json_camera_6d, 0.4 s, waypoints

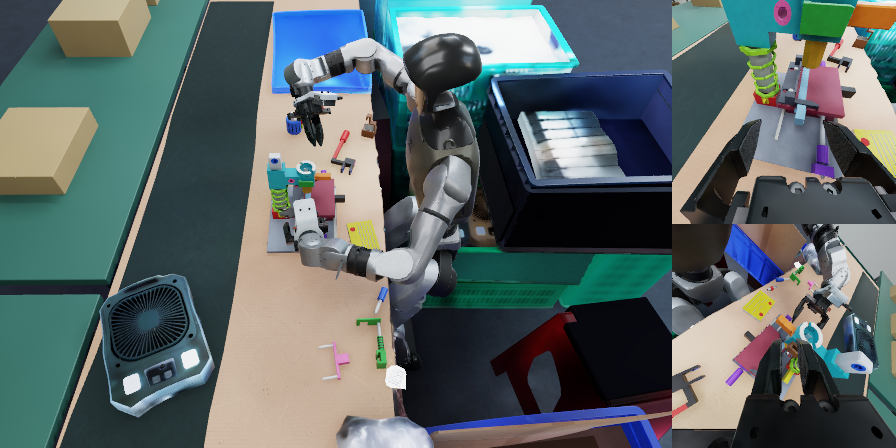R -46 -201 1092, 25 97 0, -71 19 -68, 14. L -80 -8 1097, -19 -37 91, 98 -16 14, 69. Camera 948, 0 -61 -79
{"right": {"position": [-0.046, -0.201, 1.092], "rotation": [0.656, -0.174, -0.735, -0.711, 0.186, -0.678], "gripper": 0.014}, "left": {"position": [-0.080, -0.008, 1.097], "rotation": [-0.098, -0.915, -0.392, 0.976, -0.165, 0.140], "gripper": 0.069}}

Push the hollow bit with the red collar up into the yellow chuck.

{"right": {"position": [-0.013, -0.181, 1.056], "rotation": [0.892, -0.265, -0.365, -0.292, 0.277, -0.915], "gripper": 0.022}, "left": {"position": [-0.080, -0.008, 1.097], "rotation": [-0.099, -0.914, -0.393, 0.976, -0.166, 0.139], "gripper": 0.070}}
